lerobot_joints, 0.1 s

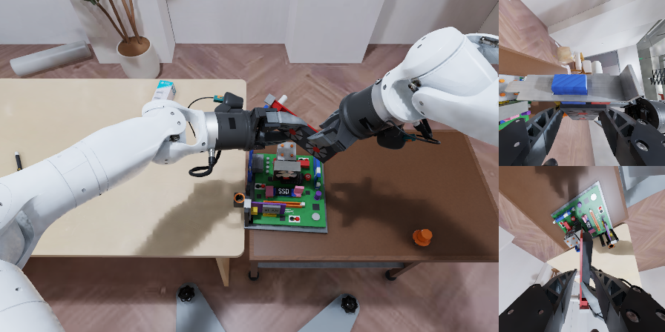R joints 47 -56 -51 -99 -74 -34 -22, 476 -50 304, 26 45 -85, -87 50 0, 29. L joints 7 -40 13 -87 -149 32 -18, 497 0 273, 24 -95 -21, -15 -25 96, 53. Camera 85 64 814, 51 3 -86, 5 -100 0
{"right_j1.pos": 46.6, "right_j2.pos": -56.0, "right_j3.pos": -51.0, "right_j4.pos": -99.0, "right_j5.pos": -73.8, "right_j6.pos": -33.6, "right_j7.pos": -22.2, "right_grip.pos": 34, "left_j1.pos": 6.7, "left_j2.pos": -39.9, "left_j3.pos": 12.6, "left_j4.pos": -87.3, "left_j5.pos": -149.0, "left_j6.pos": 32.2, "left_j7.pos": -18.2, "left_grip.pos": 62}

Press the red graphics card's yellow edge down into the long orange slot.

{"right_j1.pos": 46.6, "right_j2.pos": -56.0, "right_j3.pos": -51.0, "right_j4.pos": -99.0, "right_j5.pos": -73.8, "right_j6.pos": -33.6, "right_j7.pos": -22.2, "right_grip.pos": 35, "left_j1.pos": 6.7, "left_j2.pos": -39.7, "left_j3.pos": 12.2, "left_j4.pos": -87.3, "left_j5.pos": -148.7, "left_j6.pos": 32.4, "left_j7.pos": -18.3, "left_grip.pos": 15}
